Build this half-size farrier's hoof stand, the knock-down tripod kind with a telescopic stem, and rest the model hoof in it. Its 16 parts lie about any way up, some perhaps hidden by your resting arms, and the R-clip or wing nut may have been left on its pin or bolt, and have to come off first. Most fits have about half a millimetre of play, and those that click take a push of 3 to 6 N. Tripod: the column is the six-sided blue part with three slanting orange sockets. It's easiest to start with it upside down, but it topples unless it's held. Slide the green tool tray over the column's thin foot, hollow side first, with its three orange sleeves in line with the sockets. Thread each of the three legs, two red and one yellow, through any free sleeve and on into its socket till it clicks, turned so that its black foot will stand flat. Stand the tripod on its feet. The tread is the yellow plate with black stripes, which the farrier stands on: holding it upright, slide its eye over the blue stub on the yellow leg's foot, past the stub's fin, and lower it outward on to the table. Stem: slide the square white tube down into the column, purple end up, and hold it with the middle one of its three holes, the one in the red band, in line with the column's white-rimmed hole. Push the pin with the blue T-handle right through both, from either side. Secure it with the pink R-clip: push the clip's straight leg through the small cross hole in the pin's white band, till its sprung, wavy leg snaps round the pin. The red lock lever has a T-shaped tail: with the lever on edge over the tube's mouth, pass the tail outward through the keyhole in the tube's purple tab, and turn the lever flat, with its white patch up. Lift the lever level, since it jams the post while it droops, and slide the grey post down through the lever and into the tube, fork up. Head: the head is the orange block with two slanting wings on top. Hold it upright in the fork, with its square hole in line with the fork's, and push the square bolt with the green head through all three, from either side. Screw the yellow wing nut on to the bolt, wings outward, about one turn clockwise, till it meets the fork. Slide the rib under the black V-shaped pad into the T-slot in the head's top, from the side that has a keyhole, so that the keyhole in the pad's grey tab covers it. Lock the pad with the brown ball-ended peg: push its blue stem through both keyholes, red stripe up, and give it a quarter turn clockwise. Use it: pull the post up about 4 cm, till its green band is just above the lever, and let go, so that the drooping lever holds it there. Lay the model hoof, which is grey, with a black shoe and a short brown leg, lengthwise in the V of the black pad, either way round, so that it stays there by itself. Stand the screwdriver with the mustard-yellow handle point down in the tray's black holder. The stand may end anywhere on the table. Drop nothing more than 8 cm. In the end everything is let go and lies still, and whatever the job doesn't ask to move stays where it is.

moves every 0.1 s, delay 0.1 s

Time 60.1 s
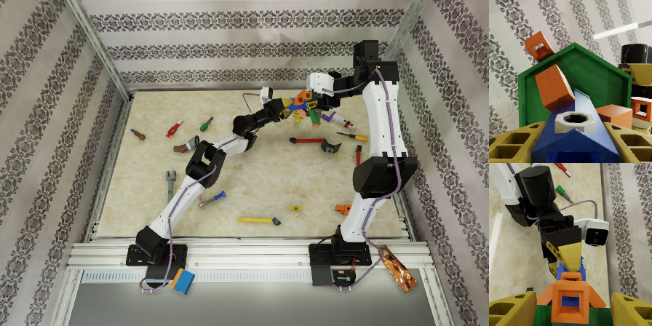C561 R547660399431563537502451587053 L541684412585448508455421459038

R502501499
R502502499
R505499498
R508496496
R515489492
R522482488
R523481487
R519490488496498501500
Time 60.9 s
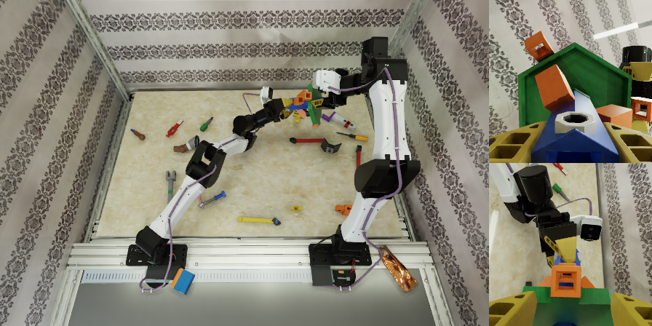C561 R552654397433562541504448585053 L541684412585448508455421459038

R509505492493497501500 L498500501500499502490
R504514496491497501500 L495500500500499503490
R500516498492497502500 L486500496501498508490
R500513501493498502500 L478490489504497511490
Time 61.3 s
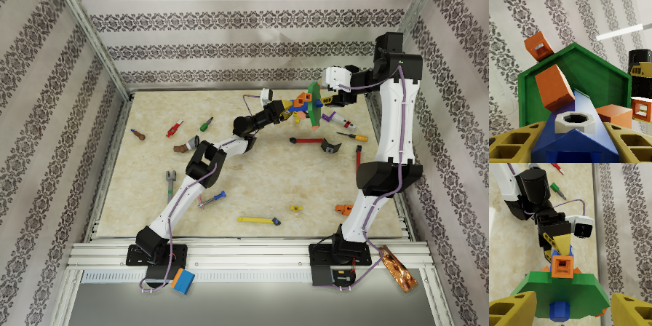C561 R555650395433562541503447585053 L541689412587451510458417463038

R500511502495498502500 L465469481511496514490
R501511502495498502500 L455445476518497514490
R501509502496499501500 L465435478521499507490
R501505501 L466441476522500508490
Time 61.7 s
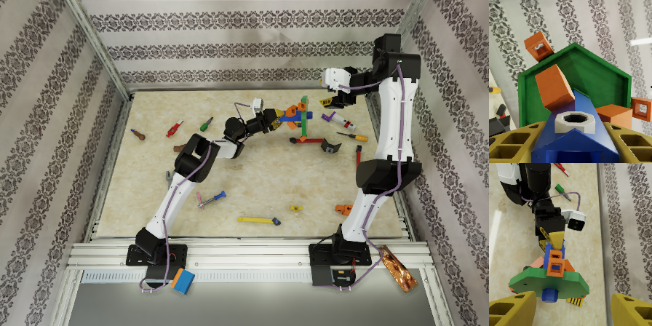C561 R555653395432563538503451587053 L532696410594470518477408469038

L467461473519500513490
R499498499 L463481467514501520490
L459483469513501521490
L470478477513502514490
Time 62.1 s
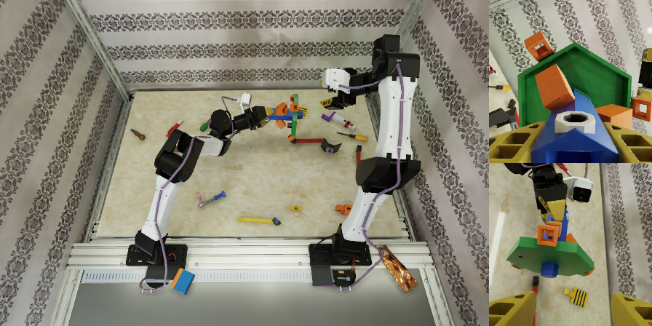C561 R555653395432563536502452588053 L521690405597482519491408461038

L470476477514502514490
L469480475513502517490
L462485470511502521490
L458482469512502521490
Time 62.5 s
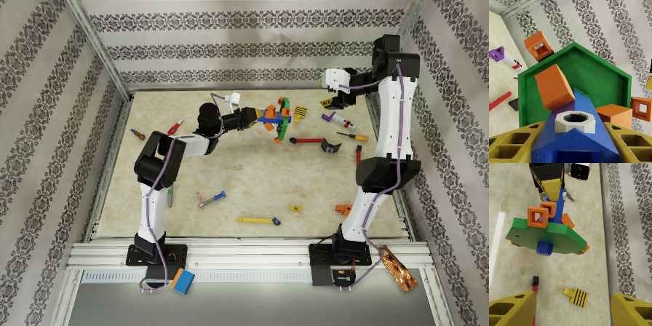C561 R555653395432563536502452588053 L511689402597498523508410457038

L457483468512503521490
L458489465510504522490
L458495462508505523490
L457499461506505523490
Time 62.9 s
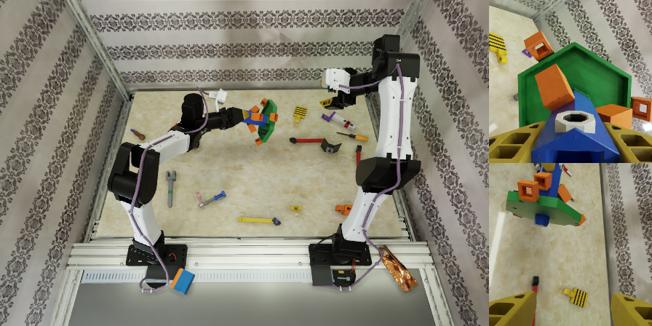C561 R555653395432563536502452588053 L498684398594517529530418452038

L457500462506503523490
L457499464506503522490
L458497464506503521490
L459493465506503520490
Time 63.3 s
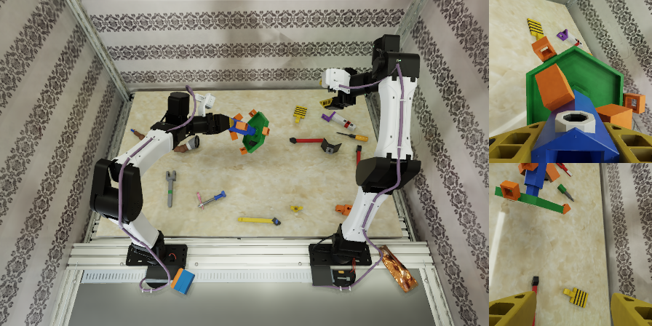C561 R555653395432563536502452588053 L483686391586539533551429451038

L459490465506503520490
L459489466506503521490
L459488467505503521490
L460488467505503520490
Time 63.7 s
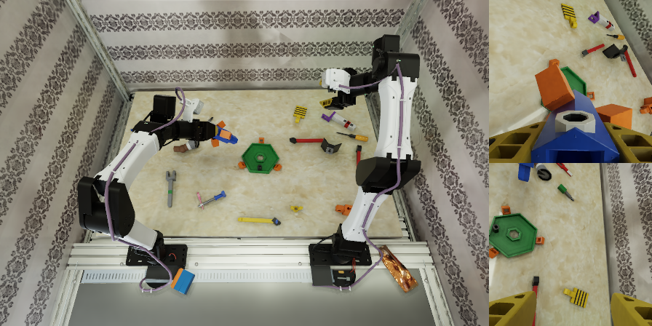C561 R555654395432563536502452588053 L469687385573557538568445451038

L460489467504502520490
L460490467504502520490
L461490468504502520490
L461489469505501519490
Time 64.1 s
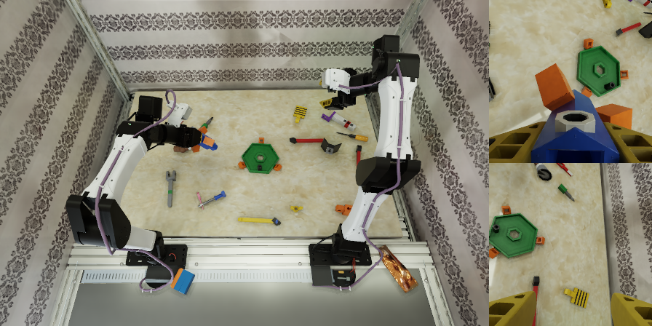C561 R555654395432563536502452588053 L455686379556571542580464452038

L464489470504502518490
L469490472504502516490
L475491475503503513490
L486492481502504508490
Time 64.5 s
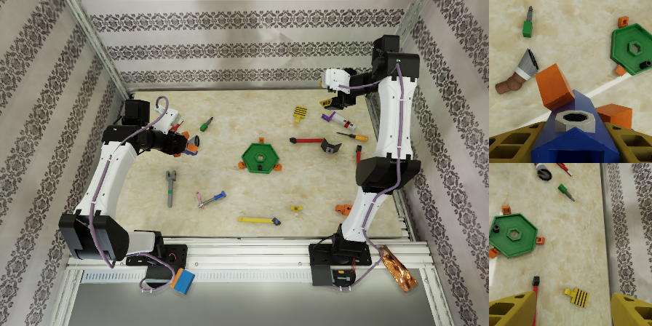C561 R555654395432563536502452588053 L443685373539580546588484455038

L489492483502504506490
L492492485502503504490
L492490485503503504490
L493490485503503503490
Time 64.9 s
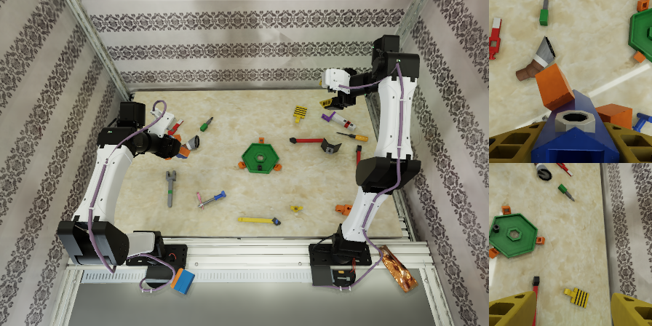C561 R555654395432563536502452588053 L437686371531583547589493455038

L495491486502503502490
L497493487501503501490
L498494487501504501490
L498493487502504501490
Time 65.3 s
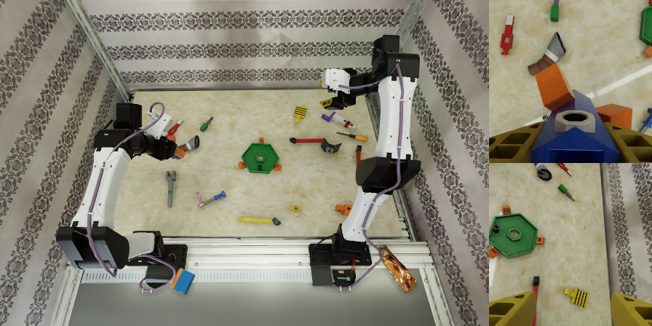C561 R555654395432563536502452588053 L434685369526584548590498456038

L498492487502504501490
L501492488502504499490
L503494489501504498490
L505495490501504497490
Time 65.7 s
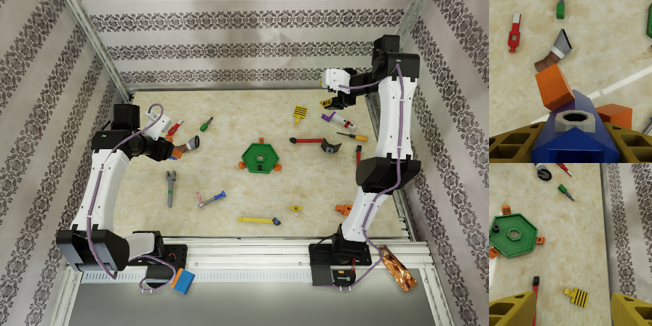C561 R555654395432563536502452588053 L432684368523584549590501456038

L505495490501504497490
L506494490501503497490
L506495490501503497490
L506496491500503497490
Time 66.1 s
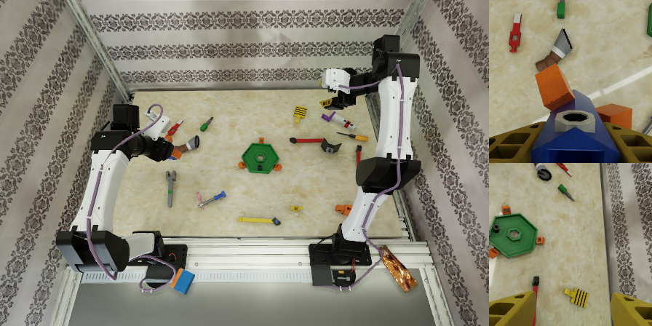C561 R555654395432563536502452588053 L432684368522584550590502456038

L506499494499503497490
L506502497498503497490
L505502499499502497490
L503501500
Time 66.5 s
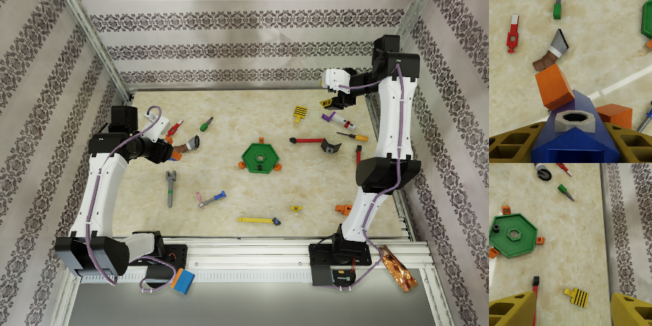C561 R555654395432563536502452588053 L433683366524583550589501454038

L502501500
L501502501
L500502501
L500502501
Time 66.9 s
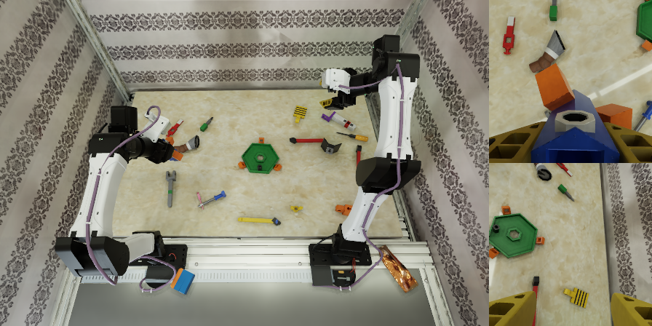C561 R555654395432563536502452588053 L433682366526583549588500453038

L500502501
L499502501
L500502501
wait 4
R500506502499500498500
R500513503498501495500
R500531507495503488500
R499546511493504481500
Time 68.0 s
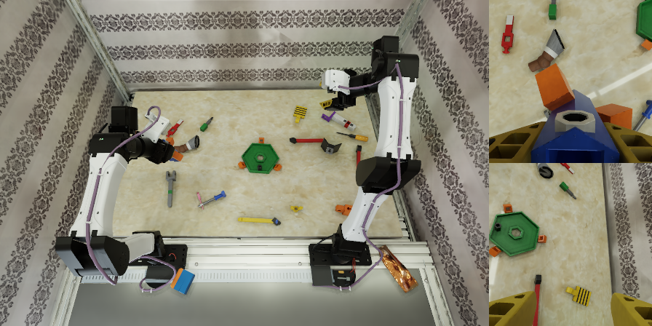C561 R556656395433566535502454589053 L433683366526583549588499453038

R498560516492505474500
R500569521492507469500
R504575524491508466500
R507578527491510464500
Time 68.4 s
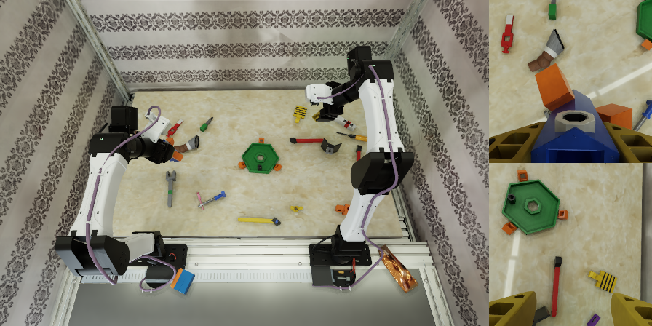C561 R553674396451583527494466594053 L433683366526583549588499453038

R508583530490510464500
R509592530488511463500
R510595529487511462500
R510592526488511462500
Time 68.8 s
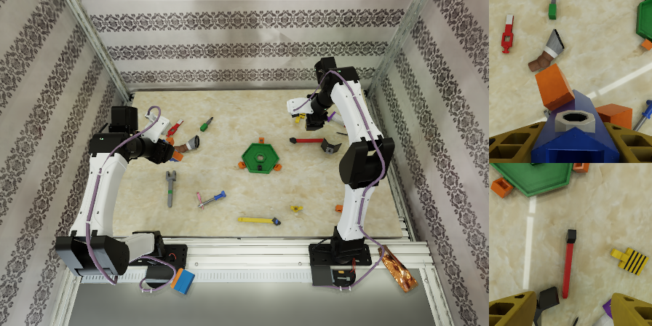C561 R551696401482597518490480597053 L433683366526583549588499453038

R510582523489510464500
R510569523492509467500
R510548518496507474500
R512534507495506478500
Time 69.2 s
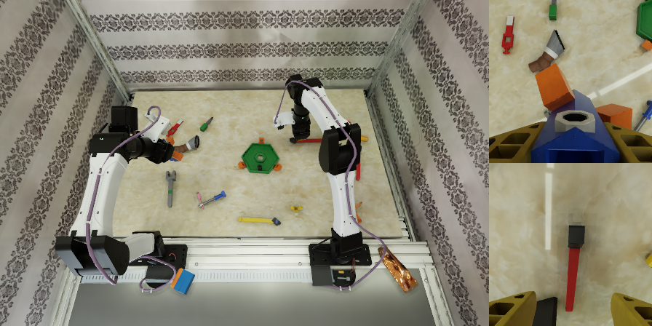C561 R550722409512599508493493600053 L433683366526583549588500453038

R513520498495504484500
R511512496495502489500
R509510493494501491500
R507511493494500493500
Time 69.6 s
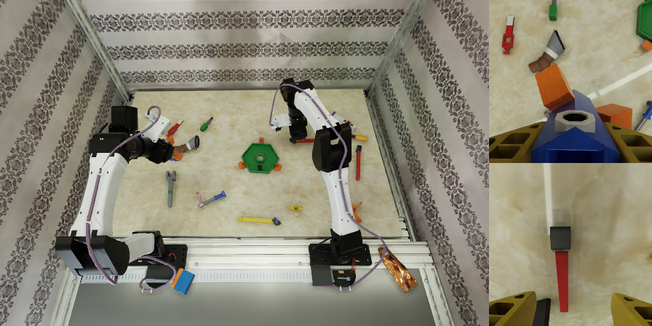C561 R551726411523597507497493600053 L433683366526583549588500453038

R506512493494500493500
R506514492493499493500
R505512493494499494500
R503508495496499496500
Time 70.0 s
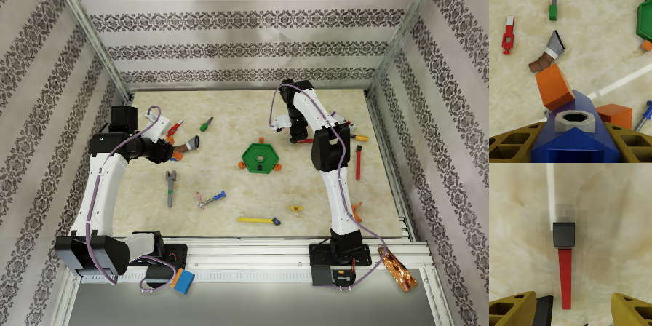C561 R553727410526596505497496600053 L433683366526583549588500453038

R502502497
R501498500
hold
hold
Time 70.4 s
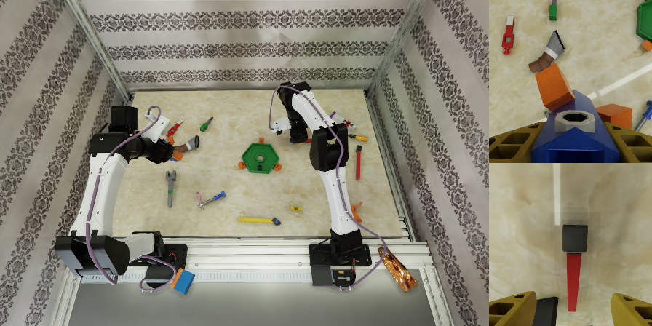C561 R553729409529596502496499600053 L433683366526583549588500453038

hold
hold
hold
R501504500500500501490
R503507500500500501490
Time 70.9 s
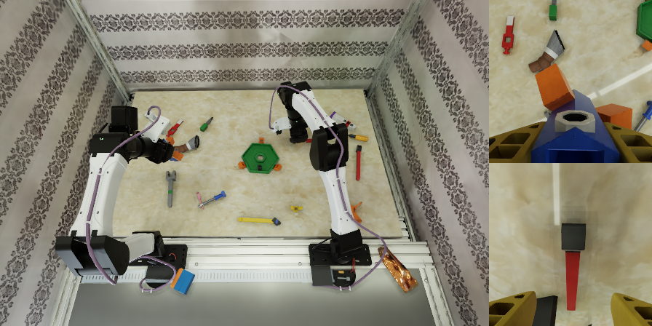C561 R553728409529596502496499600051 L433683366526583549588500453038

R505513499500501501495
R506517500
R506516504502500502500
R504512508505500502500
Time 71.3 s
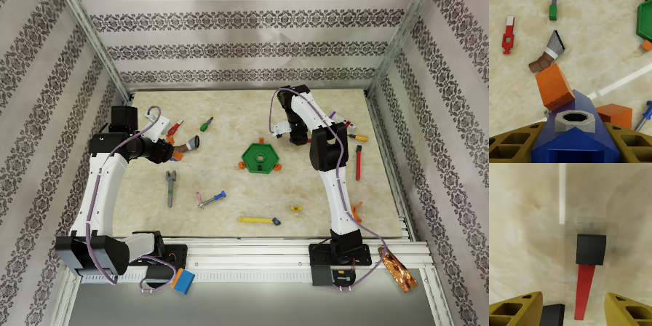C561 R554733407530595498496503600044 L433683366526583549588500453038

R504508509505500503500
R504506509505500503500
R504503510505500503500
R505504509505500502500
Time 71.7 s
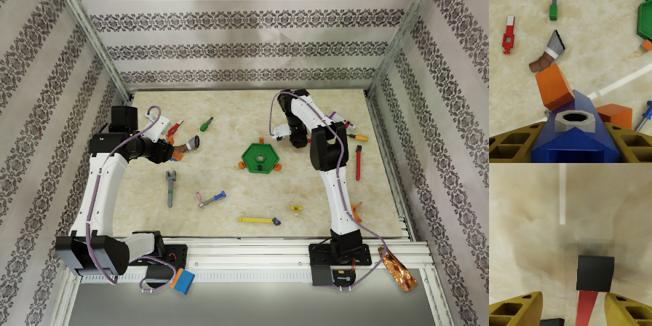C561 R555737407530595498497503600044 L433683366526583549588500453038

R504504508504500502500
R504504507504499502500
R505504507504499502500
R505503506503499502500
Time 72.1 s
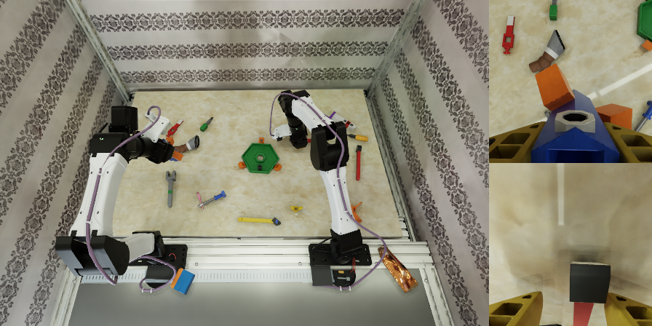C561 R555739407530595499497502600044 L433683366526583549588500453038

R504499507504499502500
R503497507504499502500
R503497507504499502500
R503497506503499502500
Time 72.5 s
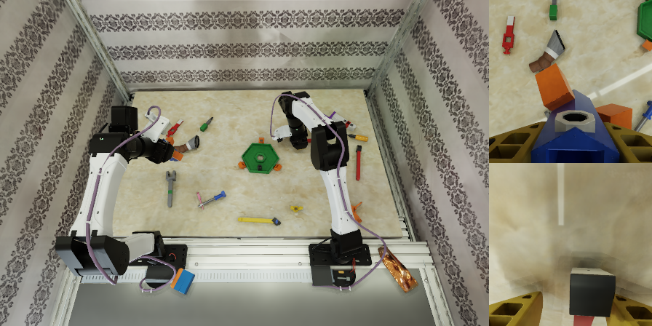C561 R555740407530595499497502600044 L433683366526583549588500453038

R503497506503500502500
R502496505503500502500
R501495504503500502500
R499494503
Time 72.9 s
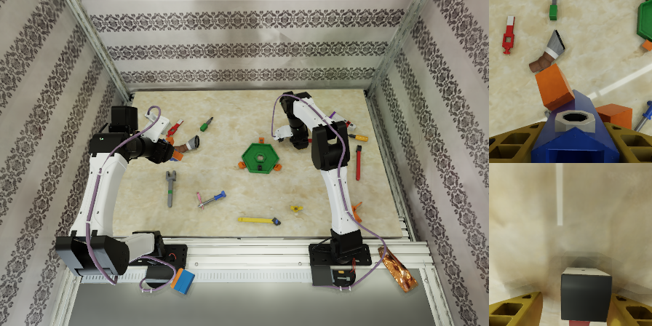C561 R557741408530596500497501600044 L433683366526583549588500453038

R498493503
R498493502
R498493502
R498494501
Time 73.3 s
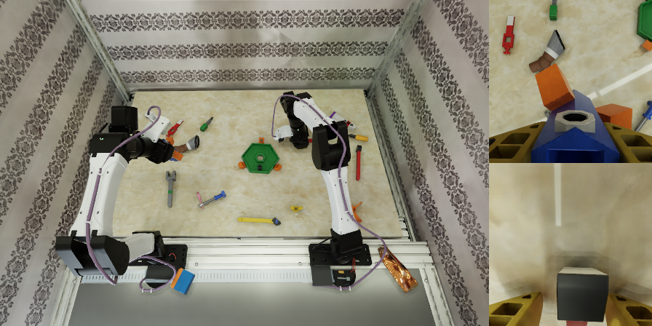C561 R557740409529596501496500600044 L433683366526583549588500453038

R499496500
hold
hold
hold
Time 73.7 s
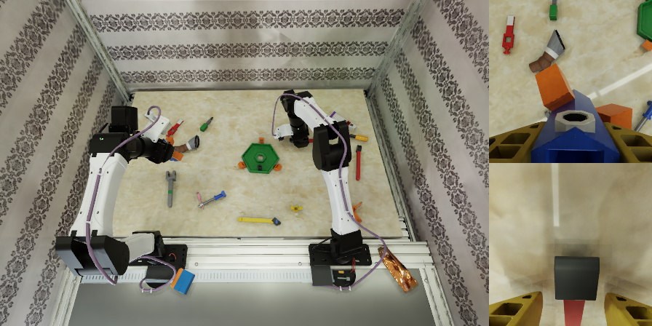C561 R556739409529596503496498600044 L433683366526583549588500453038

hold
R500501499499500500460
R500501499499500500460
R499501499499500500478
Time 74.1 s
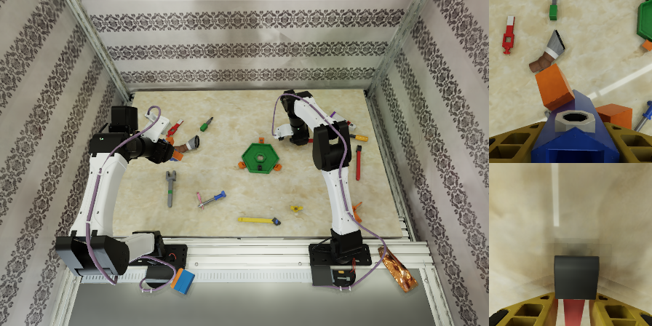C561 R556739409529596503496498600017 L433683366526583549588500453038

R500501500499500500490
R500501500499500500490
R500501500500500500490
R500493499
R500486499
R500478499
R500471499
R501475498
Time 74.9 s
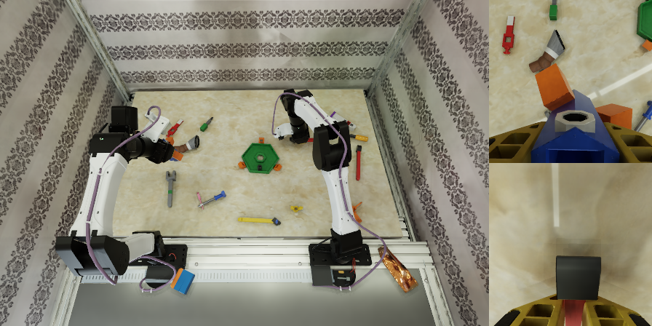C561 R556737409528596503497498600012 L433683366526583549588500453038

R501483496
R502489495
R501490496
R501490498
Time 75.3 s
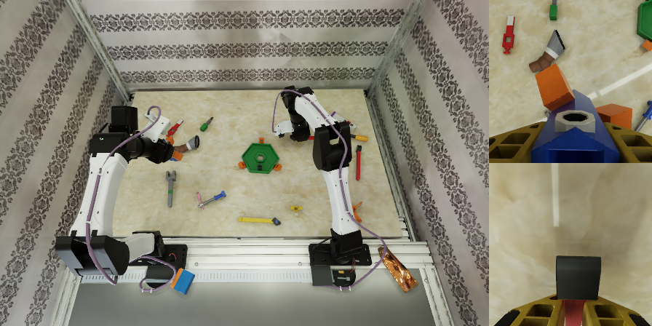C561 R556734409528596503497498600012 L433683366526583549588500453038

R501490498
R500490499
R500492500
R500494500
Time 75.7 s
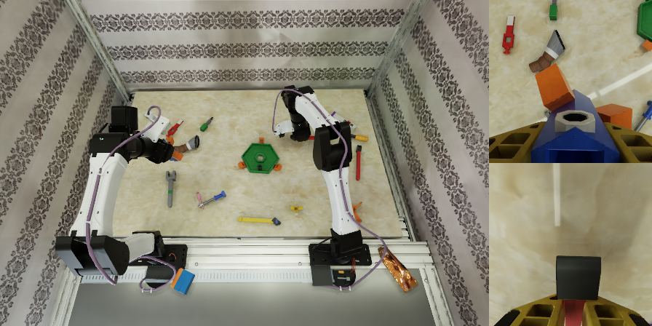C561 R556733409528596502496499600012 L433683366526583549588500453038

R500498500
hold
hold
R500502500
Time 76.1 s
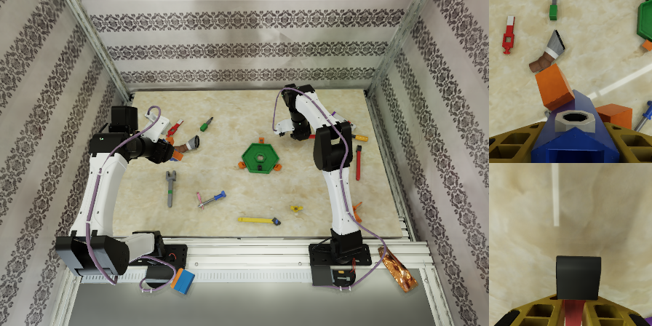C561 R556731409528596503497498600012 L433683366526583549588500453038

R499502500
R500502500
R500502500
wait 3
R502499502500501500490 L502499502502501501490
R504496503501502500490 L504499504504502501490
R511487508504505500490 L510498510510505503490
R519481511507509500490 L517495516517507504490
R527472514510513500490 L524489522524510505490
R533464516513515500490 L527481527531511505490
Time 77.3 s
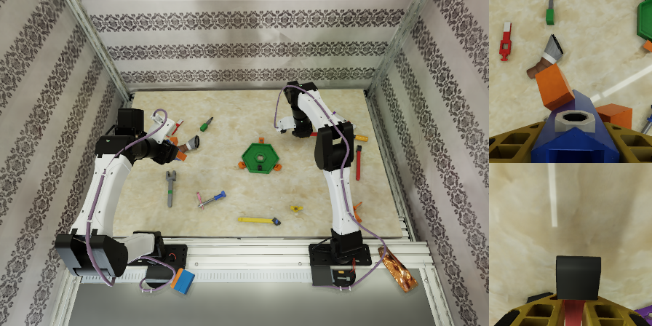C561 R559728411528596505500495600012 L437686368527581552586504449038

R535456517516516500490 L528475532535511506490
R536452517517517500490 L529472535537512506490
R536452516517517499490 L528469537539512506490
R537454515517518498490 L528466537540512506490
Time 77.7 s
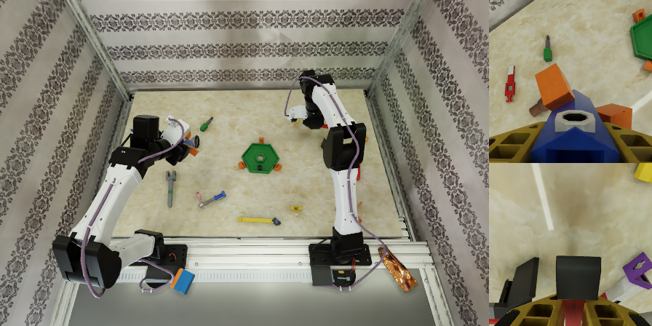C561 R569717415526596513515483597012 L446687374531569565578521441038

R538456511516518498490 L529463537542512506490
R540455508516518498490 L531460537543512506490
R540453507517518497490 L531459538543512505490
R541451506518518497490 L531461538542512505490
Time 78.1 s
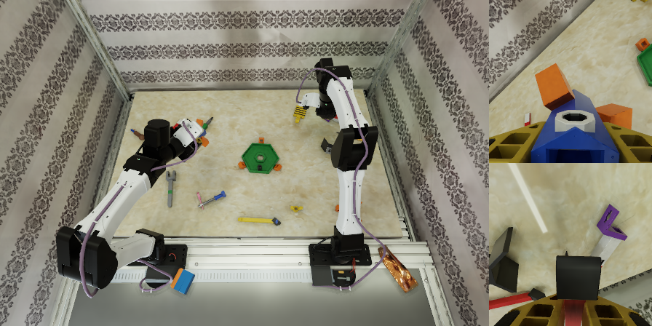C561 R579706418529594521530470591012 L455685382539549578568542440038

R541450505519518497490 L531461536542512505490
R541450504519518497490 L533458533543512505490
R538451504520519498490 L534455529544513504490
R535451504521519498490 L535454526544514504490
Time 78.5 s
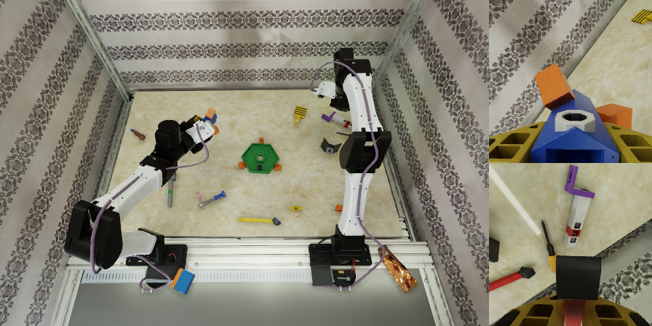C561 R590693418533590529543458580012 L464685393545530584558562447038

R523456506522518500490 L536453524544515503490
R513459508523518501490 L538453521544516503490
R500462514526517503490 L539451520544517503490
R493467520529517505490 L540444519546518503490
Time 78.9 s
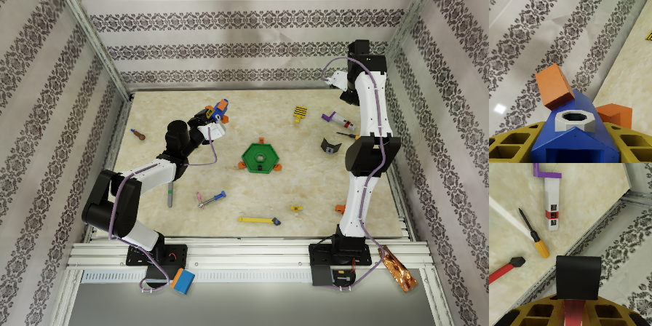C561 R596682416536586536555449566012 L473685402555510583547578459038

R487471523530517507490 L540436519548518502490
R482471526531517508490 L539436515549518502490
R480469527533516510490 L537443512547517502490
R481467525534516511490 L536452510545517503490
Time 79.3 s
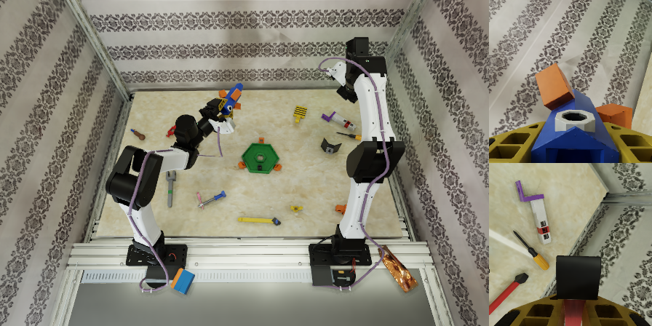C561 R591676418536581547567443548012 L484680412567488573538590479038

R483465522534516512490 L535458510544516504490
R483461523535516513490 L534461510543516504490
R489467522529513510490 L523467502533511503490
R495475521522510506490 L512473495523507501490
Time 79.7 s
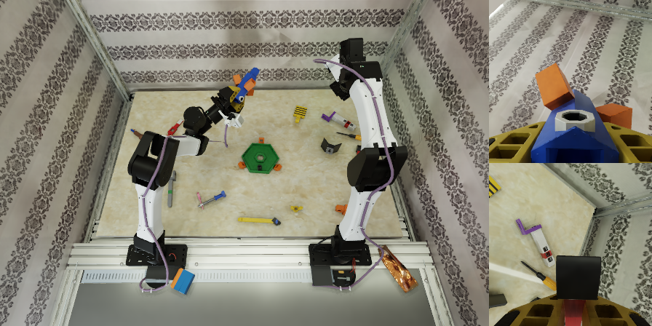C561 R585671419533574558577443528012 L495673419579469554534594505038

R500482520517508503490 L504479490515503500490
R502487518513506501490 L502481494511502499490
R502488517512505500490 L501483497509500499490
R501488516511504500490 L501485498508500499490
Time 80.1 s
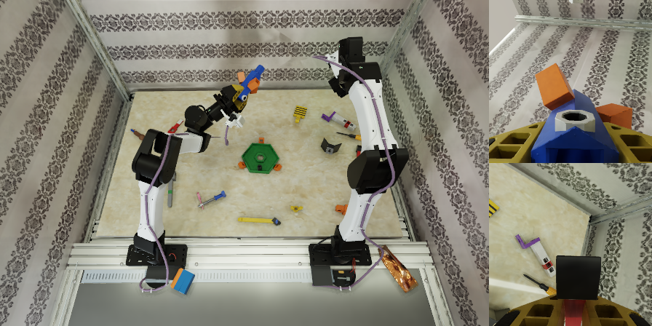C561 R584668420534571562581444520012 L497671417581465546533594513038

R501489515511503500490 L500487499506500499490
R500489513509502500490 L500492499504500499490
R500491511508501500490
R500489508506501500490
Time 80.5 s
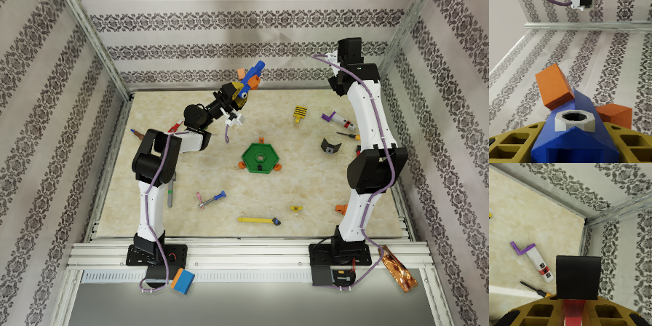C561 R584668422536568564581443515012 L497666417581461544534592519038

R499492506504500500490 L500503502
R499495503 L500503502
R499497502 L500503502
R500497501
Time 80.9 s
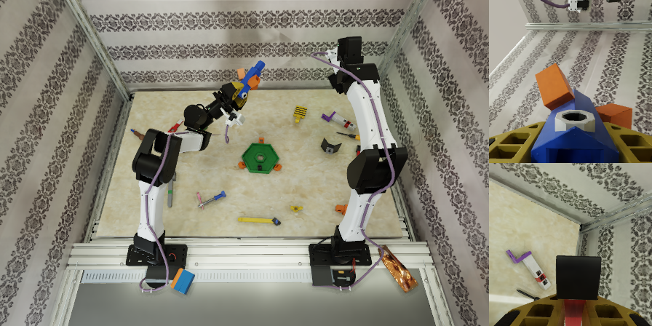C561 R584666424536565567581442512012 L497667417581461544534592519038

R500498501
R500498500
hold
hold
hold
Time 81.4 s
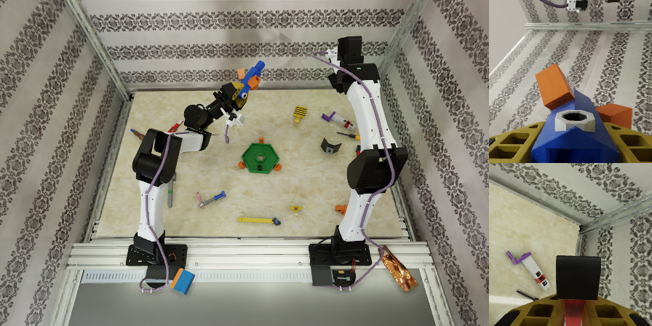C561 R584665424536565567581442512012 L497667417581461544534592519038

R493494500506502505490 L510498508508503502490
R486488499512504509490 L520496515517507504490
R480483498518506514490 L528495521523510506490
R477479495521507517490 L530498519526512508490
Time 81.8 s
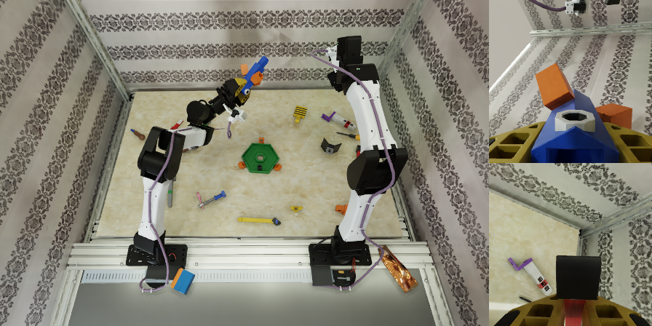C561 R582664425535562570583445507012 L501665421583458536534590528038

R479476495522508519490 L527500513524511508490
R481476495523509521490 L524502510521510508490
R482479495522509522490 L518506506512508507490
R482482494521508522490 L513510506505505507490
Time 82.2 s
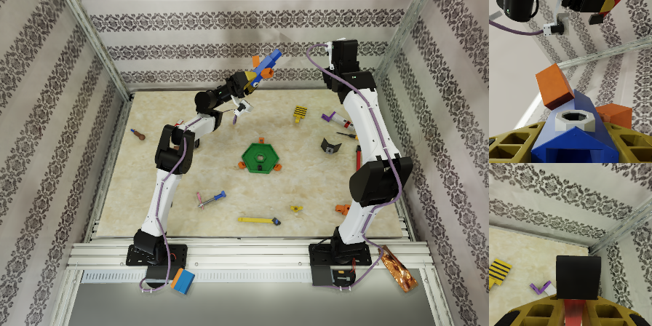C561 R575656423530552580591460492012 L509661426587453513535579551038

R482482493521507523490 L508512506498503506490
R483481491522507523490 L506512507495501504490
R484480489522506524490 L505511508494500503490
R484479488522506525490 L504511509493499502490
